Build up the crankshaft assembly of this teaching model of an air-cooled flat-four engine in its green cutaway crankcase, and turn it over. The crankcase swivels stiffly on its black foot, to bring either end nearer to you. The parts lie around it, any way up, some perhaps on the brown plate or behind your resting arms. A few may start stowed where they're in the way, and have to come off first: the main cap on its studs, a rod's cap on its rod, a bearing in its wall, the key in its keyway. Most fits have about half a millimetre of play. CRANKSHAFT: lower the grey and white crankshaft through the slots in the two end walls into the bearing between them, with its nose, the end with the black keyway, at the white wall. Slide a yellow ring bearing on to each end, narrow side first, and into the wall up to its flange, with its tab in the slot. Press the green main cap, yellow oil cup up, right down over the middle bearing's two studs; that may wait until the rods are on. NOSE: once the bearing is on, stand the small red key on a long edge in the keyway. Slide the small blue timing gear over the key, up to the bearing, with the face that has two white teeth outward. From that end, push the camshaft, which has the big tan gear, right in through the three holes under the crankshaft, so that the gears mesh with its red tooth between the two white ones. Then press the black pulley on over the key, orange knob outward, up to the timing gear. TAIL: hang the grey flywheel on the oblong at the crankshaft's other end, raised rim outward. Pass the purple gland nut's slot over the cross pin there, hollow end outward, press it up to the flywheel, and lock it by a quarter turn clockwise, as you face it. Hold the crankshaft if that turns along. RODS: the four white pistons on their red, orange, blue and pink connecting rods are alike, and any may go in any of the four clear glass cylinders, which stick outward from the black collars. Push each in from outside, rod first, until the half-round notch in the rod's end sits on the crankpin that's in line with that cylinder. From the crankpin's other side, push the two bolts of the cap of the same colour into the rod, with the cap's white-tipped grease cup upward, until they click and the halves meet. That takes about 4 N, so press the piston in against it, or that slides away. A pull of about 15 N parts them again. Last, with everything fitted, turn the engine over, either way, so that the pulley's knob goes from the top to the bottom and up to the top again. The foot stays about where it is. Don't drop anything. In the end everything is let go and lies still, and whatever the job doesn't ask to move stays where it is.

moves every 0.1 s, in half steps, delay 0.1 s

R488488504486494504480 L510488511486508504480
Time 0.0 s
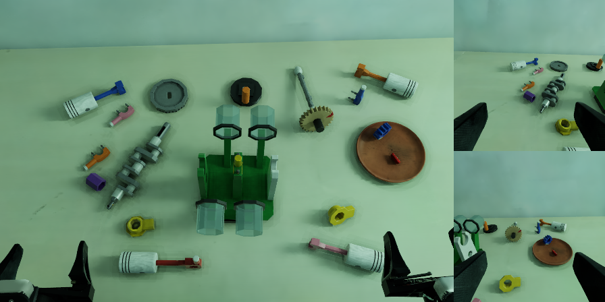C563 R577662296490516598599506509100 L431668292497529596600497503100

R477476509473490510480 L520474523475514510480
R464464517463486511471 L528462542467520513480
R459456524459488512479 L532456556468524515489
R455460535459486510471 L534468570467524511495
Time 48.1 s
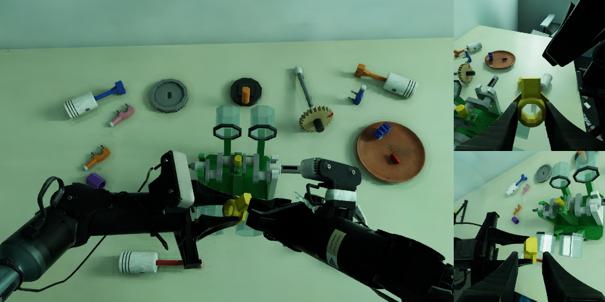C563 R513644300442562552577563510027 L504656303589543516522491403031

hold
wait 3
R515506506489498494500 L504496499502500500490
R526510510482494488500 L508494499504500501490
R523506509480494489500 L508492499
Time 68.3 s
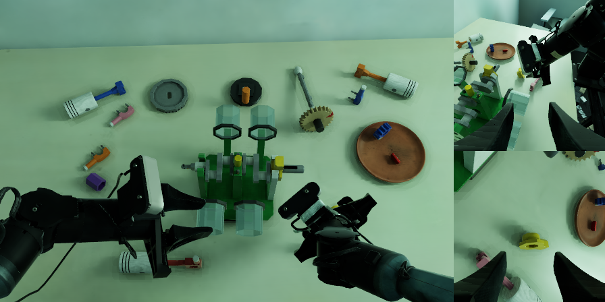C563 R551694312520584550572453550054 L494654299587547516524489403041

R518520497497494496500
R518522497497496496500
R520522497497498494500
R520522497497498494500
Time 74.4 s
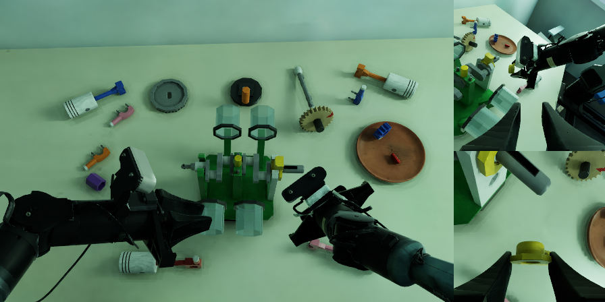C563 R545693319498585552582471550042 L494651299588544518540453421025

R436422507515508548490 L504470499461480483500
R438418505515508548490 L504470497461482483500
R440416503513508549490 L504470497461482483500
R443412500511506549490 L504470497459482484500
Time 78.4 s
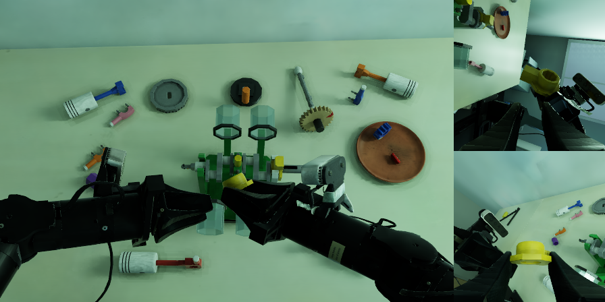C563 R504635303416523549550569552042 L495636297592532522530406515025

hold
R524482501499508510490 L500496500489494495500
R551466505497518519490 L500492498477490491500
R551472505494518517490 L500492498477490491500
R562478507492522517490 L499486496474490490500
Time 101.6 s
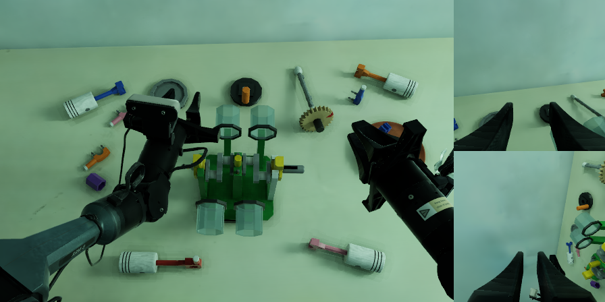C563 R549633326462523590492596472016 L482661359523523595597496478042

R525522519483512507500 L486536540495508505521
R509516507488504504500 L493518521498504502510
R500508500494500501500 L497502508
R498506498 L501496506
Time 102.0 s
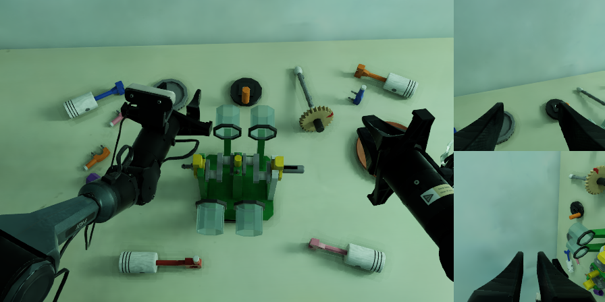C563 R553637330467529590487593465016 L480667365526527593596498474063

R500506498 L499496506
R499504496 L499496506
R497504496 L499496504
L498496502
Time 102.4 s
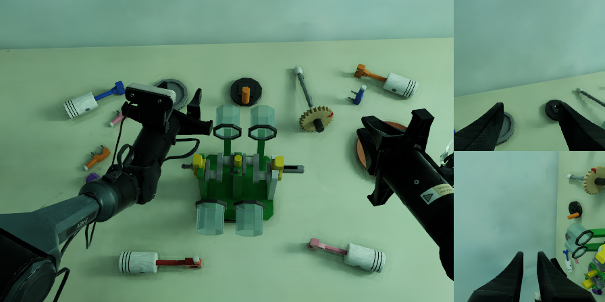C563 R553637330467530589487592464016 L480667366526527593596498474063

hold
hold
R495512495494498499500
R492522489488494498500
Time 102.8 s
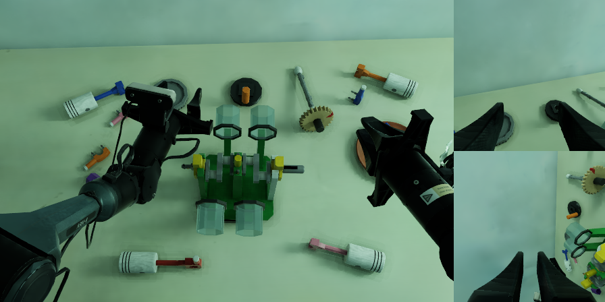C563 R553638330467531589487592463016 L480667366526526593596498474063

R490528485485494496500
R490528485485494496500
R492524487488494498500
R493516491492496499500
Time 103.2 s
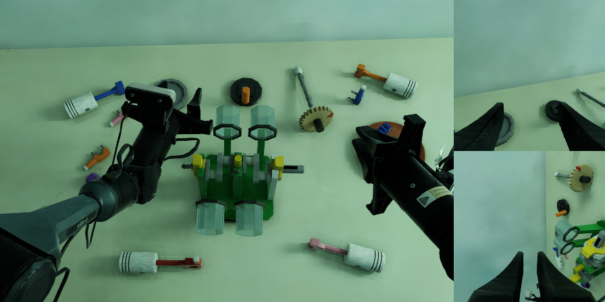C563 R552642327465538585490589456016 L480666366526526593596498474063

R493512491494496499500
R495512491494496499500
R494516489492496499500
R492516489492496499500
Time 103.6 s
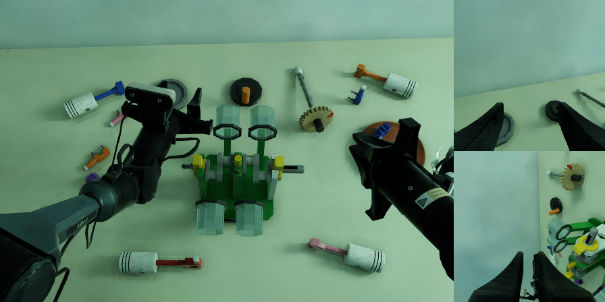C563 R551644326464542583492587452016 L480666366526526593596498474063

R495514491494496499500
R495508495
R497506496
R498504498
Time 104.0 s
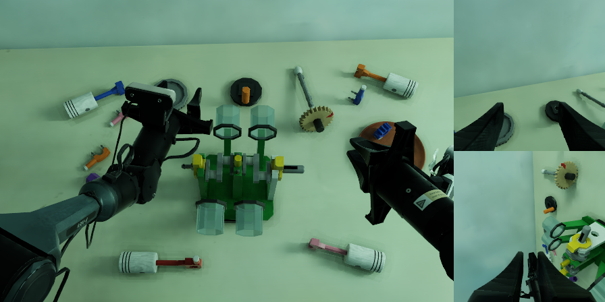C563 R550646325463545581494586449016 L480666366526526593596498474063

hold
hold
hold
hold
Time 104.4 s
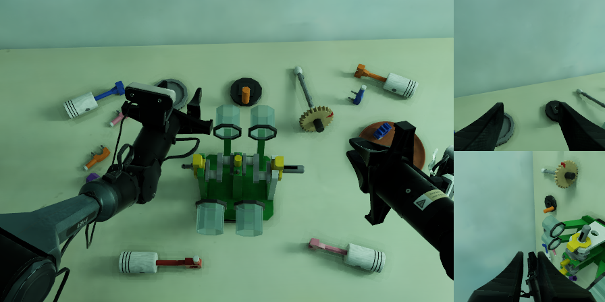C563 R550646325462545581494586449016 L480666366526526593596498474063

hold
hold
hold
R512516512490508503500 L486522514494502503500
R524530527481514509500 L472546528491506505500
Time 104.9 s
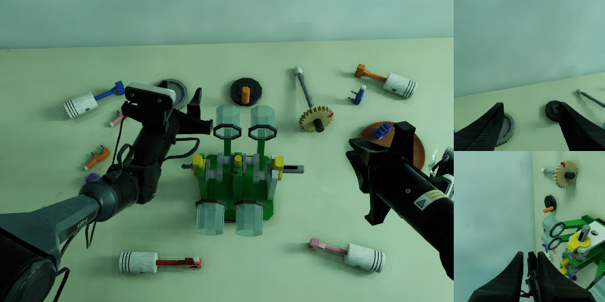C563 R550646325463545581493586449016 L480666366526526593596497474063

R524530529479516509500 L468552529489506508500
R525526531479516511500 L468566527485508508520
R527524530481516511500 L468572527483508509520
R529524530481516511500 L471572526483508509510
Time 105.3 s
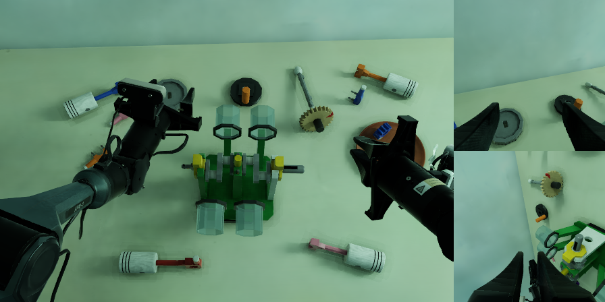C563 R555652329467554578485578440016 L474674371528531591596498472077

R531528530481518511500 L470578527481506509518
R533528530479518511500 L470582527481504509518
R530528528480518513500 L469578525481504509509
R532528526480520515500 L469580525483504509500
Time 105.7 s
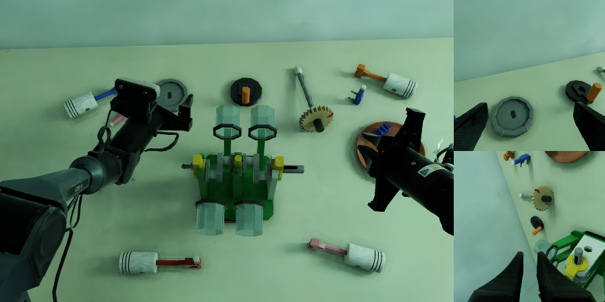C563 R560658334472561574475570433016 L469686376529539587595499469099

R532530526480520515500 L467582525483504509500
R532528524482520515500 L469576523483502509500
R538534525480522515500 L479576533485502506500
R544540526476526518500 L490574544487502506500
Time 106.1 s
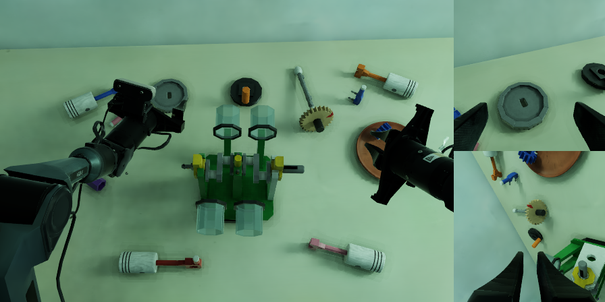C563 R565664337476568569463559429016 L465698381529547584594500467099

R533528519482520515500 L495552533490500503500
R535530517482520517500 L496532513492500503500
R539538519479524519500 L496514501
R550546521475528522500 L496508499
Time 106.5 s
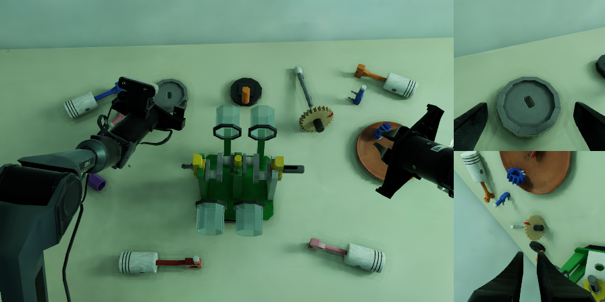C563 R572671340478574563450547427016 L464705386529550582594500467099

R551550519475530522500 L495508497
R553552517475532522500 L495508497
R553552515475532524500 L495508497
R552554511475532524500 L496506499
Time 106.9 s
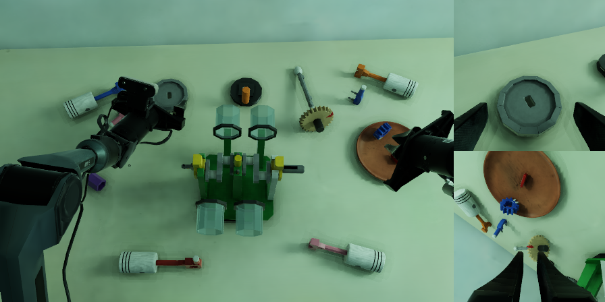C563 R581681343480581555434531431016 L464705386529551581594500467099

R552554509475532526500
R547552505477530524500
R539544504481526521500
R531536504484522518500
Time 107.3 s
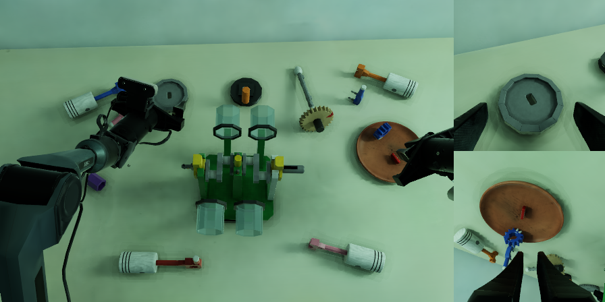C563 R590691344479585548421514441016 L464706386528551581594500467099

R519520503492516513500
R509518507494512511500
R505518507495508509500
R503518510497508507500
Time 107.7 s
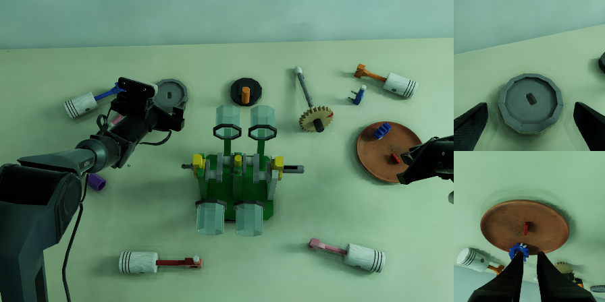C563 R593696344477587544415505447016 L464706386528552581594500467099

R503516508497508507500
R505512509499506504500
R505512509499506504500
R508510511498506502500
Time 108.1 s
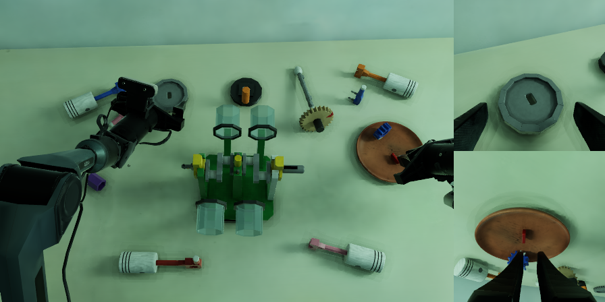C563 R593699345475587542414501449016 L464706386528552581594500467099

R508510511498506502500
R507504509
R507500507
R505496507
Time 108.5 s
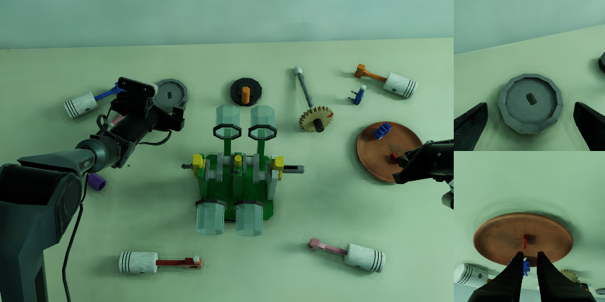C563 R593702345475588541414499450016 L464706386528552581594500467099

R505496507
R505496507
R505496505
R503496504
R503496504
hold
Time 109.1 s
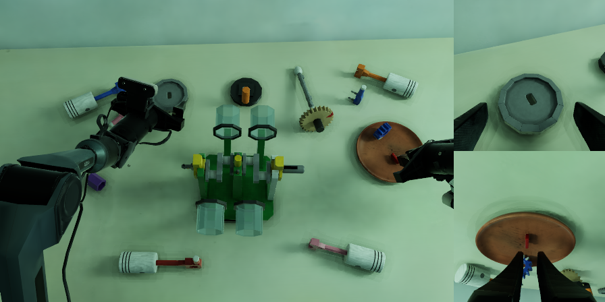C563 R594701346475587542413499451016 L464706386528552581594500467099

hold
hold
hold
R495512509 L504508512502502502500
R492524517502498500500 L507516523
